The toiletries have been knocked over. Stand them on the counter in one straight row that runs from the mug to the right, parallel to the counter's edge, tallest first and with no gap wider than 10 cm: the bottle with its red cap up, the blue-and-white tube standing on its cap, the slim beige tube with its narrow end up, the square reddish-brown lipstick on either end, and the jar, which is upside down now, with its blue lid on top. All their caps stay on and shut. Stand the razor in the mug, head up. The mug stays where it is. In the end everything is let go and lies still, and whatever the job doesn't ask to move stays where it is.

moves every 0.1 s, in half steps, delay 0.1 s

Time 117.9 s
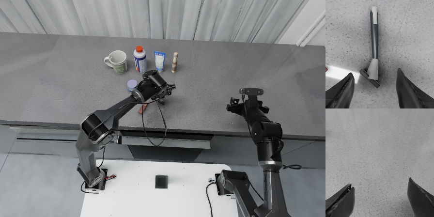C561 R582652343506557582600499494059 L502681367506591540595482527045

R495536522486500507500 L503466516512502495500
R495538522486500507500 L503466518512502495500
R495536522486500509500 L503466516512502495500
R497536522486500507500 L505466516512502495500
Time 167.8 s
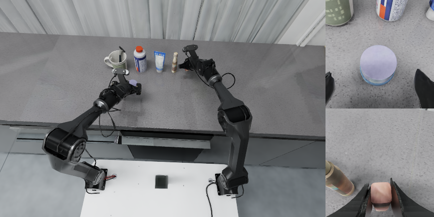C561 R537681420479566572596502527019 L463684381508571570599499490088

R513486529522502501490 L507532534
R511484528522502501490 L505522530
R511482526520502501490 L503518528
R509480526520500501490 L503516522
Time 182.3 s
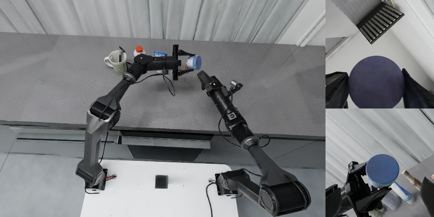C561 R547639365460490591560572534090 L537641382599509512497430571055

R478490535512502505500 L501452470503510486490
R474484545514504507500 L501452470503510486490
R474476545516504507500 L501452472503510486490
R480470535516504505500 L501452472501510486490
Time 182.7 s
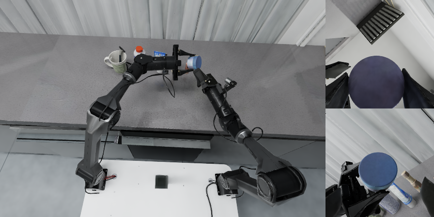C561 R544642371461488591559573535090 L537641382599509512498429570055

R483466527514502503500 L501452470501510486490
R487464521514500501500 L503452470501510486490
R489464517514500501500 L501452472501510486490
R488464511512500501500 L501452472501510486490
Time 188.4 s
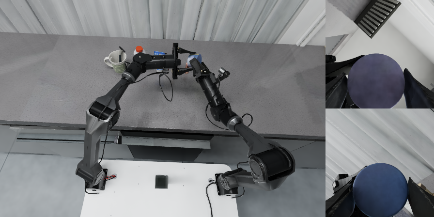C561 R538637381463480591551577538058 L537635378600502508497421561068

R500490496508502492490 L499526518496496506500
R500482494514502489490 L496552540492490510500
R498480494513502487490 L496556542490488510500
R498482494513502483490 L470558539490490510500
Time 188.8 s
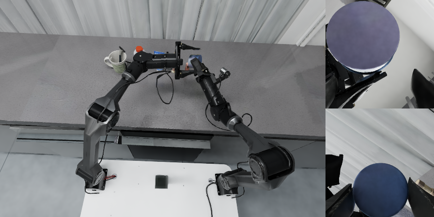C561 R539638381464482591547581535058 L538629374600499504497419559081

R498484496515502481490 L444560537491490512500
R496484496515504479490 L419562536491490512500
R498484498513504479490 L404560538491488514500
R496482496513504477490 L402564538489486515500
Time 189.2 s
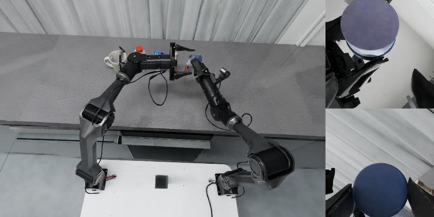C561 R539639381464482592549580535058 L531629372600500503498419559081

R496482496513502479490 L428566539489488513500
R496482500511502481490 L430576537489480525500
R494482502509502484490 L421586535491472534500
R496482502509504484490 L432586537489474534500
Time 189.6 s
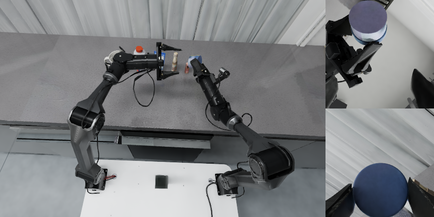C561 R539640382464485592551579533058 L518629371600503506499418558081

R497496516505508470490 L426592541492468538500
R495506528500510458490 L416600546492462542500
R495502524502508462490 L432598547490466536500
R497504526500508460490 L424598547490464536500
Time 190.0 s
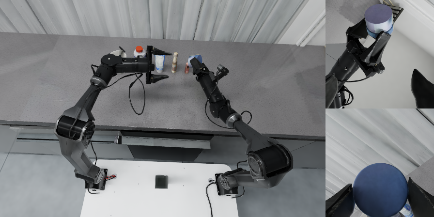C561 R540643386467493594559577526058 L508631368597517516506416553081

R499506530498508456490 L414602548490462538500
R499498524502506460490 L424598549488466535500
R503502526500504458490 L414598552490462536500
R505504532498504454490 L406600550492460538500
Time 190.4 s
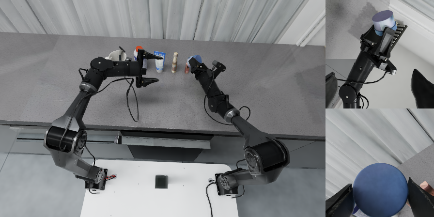C561 R541648391471506595570570517058 L499634365592529526512415551081

R505498526500502458490 L416598552489462534500
R511500530500500456490 L408598552492460536500
R518500535498500454490 L398600551492458538500
R517494531500498458490 L408596552491462534500
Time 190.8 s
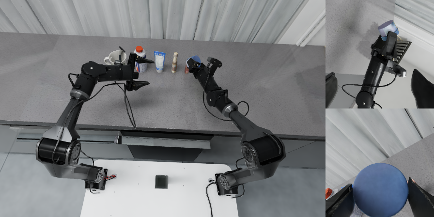C561 R541654396473519594580559511058 L490637363584540537518415550081

R521496533498496458490 L402592550494460536500
R526498537496494456490 L392592547496458538500
R525492531500494458490 L400588548495460534500
R527494531500490456490 L394586547498458536500
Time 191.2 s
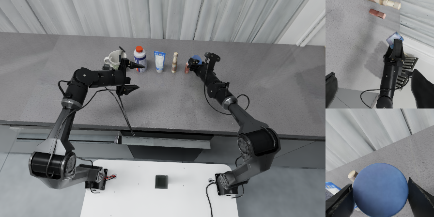C561 R544660401476532591587548506058 L479640361573549547525416548081

R530498535498488454490 L386586545500456538500
R527492531498490458490 L394582547500460536500
R531496531498486456490 L388580545500460536500
R536498534496484456490 L380578543502458538500
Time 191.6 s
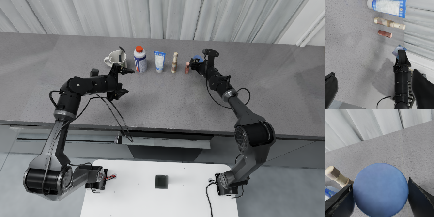C561 R547665407477544587593535506058 L469643357560555557531417547081

R531492531498484460490 L388576545500460536500
R535496530498482462490 L384572543502458538500
R540500534496480462490 L376572537504458540500
R537494530498480462490 L384568541504460536500
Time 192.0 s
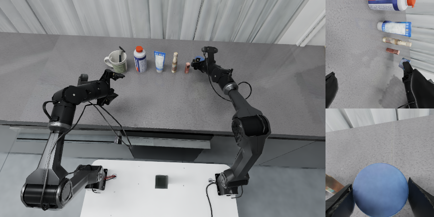C561 R552672413478555581597523510058 L458645353545560566536420548081

R537494526499480466490 L380566539504460538500
R535492522501478470490 L377562535504460540500
R533488519503480472490 L381560535504462538500
R525488511507482478490 L388556539504464536500
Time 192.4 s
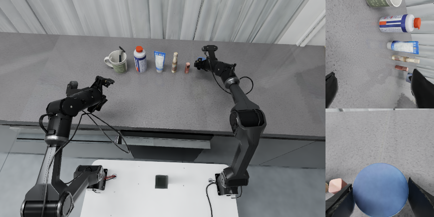C561 R557679418478563574598513517058 L448648349529562573541423548081

R516484505509486482490 L396552541503466534500
R510480504509486484490 L402550542503470532500
R510474502511488485490 L412546546501472528500
R508470502511490487490 L418544548501476526500
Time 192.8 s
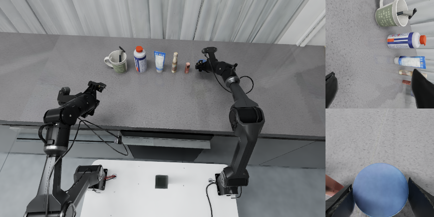C561 R559684419478566571597510521058 L440650346517561577543425550081

R508466500513492487490 L422542547501478526500
R508464500513494487490 L424540547499478526500
R508466498513494487490 L426540547499478526500
R506466498511492487490 L428540549499480524500
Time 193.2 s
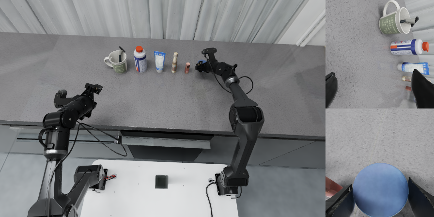C561 R559685420478566572597509522058 L436651345511561579544426551081

R504466496511492487490 L430538549499480524500
R504462496512492489490 L430538549501482524500
R504458496512492489490 L434536551501482522500
R504458496512492489490 L438534553499484522500
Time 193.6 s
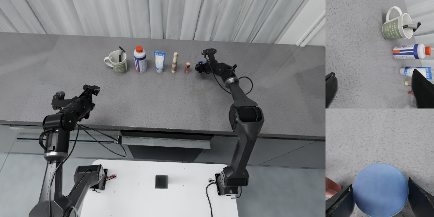C561 R559687420478566571597509522058 L434652344507560579544427552081

R506458496511492487490 L442534553499486520500
R506458496511492487490 L444534552499486520500
R506458496512492489490 L444534552497486520500
R506458496511492487490 L446534554497486520500
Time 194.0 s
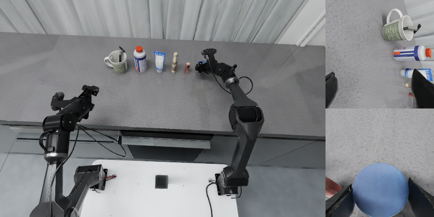C561 R559686420477566571597509522058 L433652344506560580545427552081

R506458496511492487490 L446532554497486520500
R506458496512494489490 L444532554499486520500
R506458496511494487490 L446532554499486520500
R506458496511492487490 L448532554497486518500
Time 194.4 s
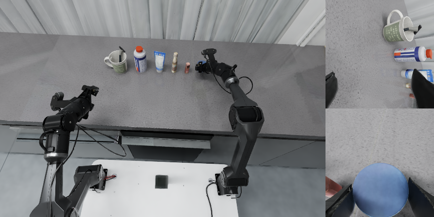C561 R559686420477566571597509522058 L433652344506560580545427552081

R506458496511492487490 L448532554499486518500
R506458496511492487490 L448532554499488520500
R506458496511492487490 L448532554499488520500
R506458496511492487490 L448532554497488520500
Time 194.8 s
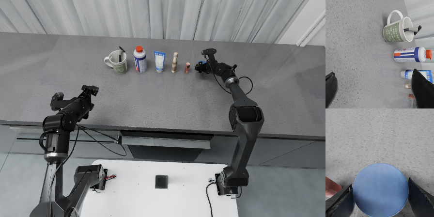C561 R559686420477566571597509522058 L433652344506560580544427552081

R506458496511492487490 L448532554497488520500
R506458496511492487490 L448532554499488520500
R506458496511492487490 L448532554499488520500
R504460496512494489490 L448532554497488520500
R504466498510496494490 L448532554497488520500
R504478500506498496490 L448532554499488520500
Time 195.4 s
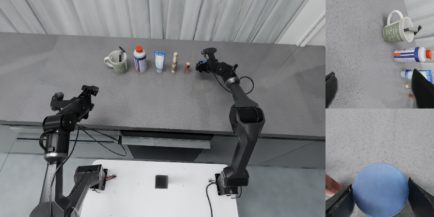C561 R559684419478565573597505525058 L433652344506560580544427552081

R504488500 L448532554499488520500
R504490500 L448532554497488520500
R504490500 L448532554497488520500
R502490500 L448532554499488520500
R502490500 L448532554499488520500
R502490500 L448534554497488520500
R502504500 L448532554497488520500
R502520500502498496490 L448532554499488520500
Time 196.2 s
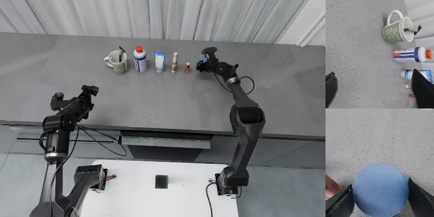C561 R559683419478564573597504525058 L433652344506560580544427552081

R502532500 L448532554499488520500
R502538502500498496490 L448532554497488520500
R500540502 L448532554497488520500
R500540502 L448532554499488520500
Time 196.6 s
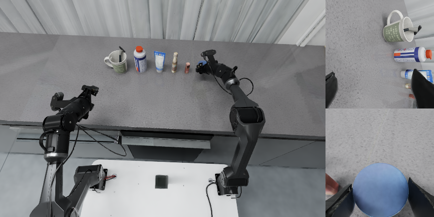C561 R560687419478564574596502526058 L433652344506560580544427552081

R500534502 L448532554499488520500
R498528502 L448532554497488520500
R496534496494498498490 L448534554497488520500
R493540488490496498490 L448532554499488520500
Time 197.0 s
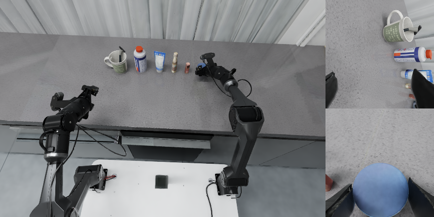C561 R560692419479564573596502527058 L433652344506560580544427552081

R493536488490496498490 L448532554499488520500
R493534488490496498490 L448532554497488520500
R493536488490496498490 L448532554497488520500
R493536486488496499490 L448532554499488520500
R493538486488494499534 L448532554499488520500
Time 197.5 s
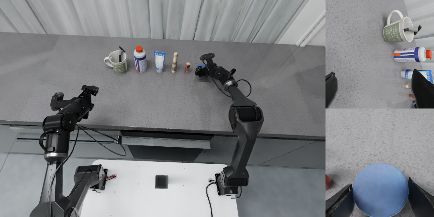C561 R560692419479565573596502527058 L433652344506560580544427552081

R493540484488494499534 L448532554497488520500
R493530488490496498527 L448532554497488520500
R496514494496498500507 L448532554499488520500
R498502498500500500500 L448532554499488518500
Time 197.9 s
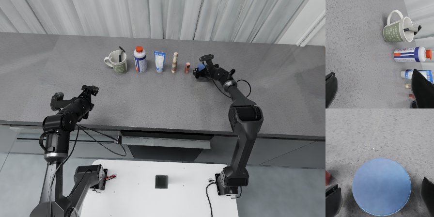C561 R560694419478566572596502527090 L433652344506560580544427552081

R498498502 L448532554497488520500
R501482484 L448532554497486518500
R507468466 L446532554497486518500
R513442437 L446532554499486520500
